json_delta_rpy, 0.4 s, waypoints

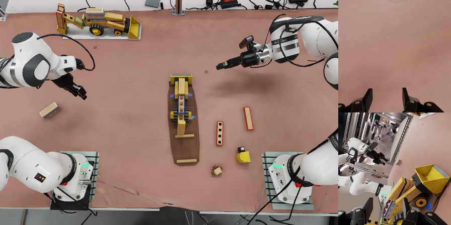R 475 -193 181, -22 97 -12, 35 -4 -94, 53. L 326 475 179, -18 -14 -97, -41 -89 21, 53. Camera -49 27 1057, 31 3 -95, 0 -100 -3

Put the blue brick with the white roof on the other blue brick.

{"right": {"grip": 0.59}, "left": {"position": {"x": -18.5, "y": 164.5, "z": -40.6}, "rotation": {"roll": 4.9, "pitch": -8.8, "yaw": -16.7}}}
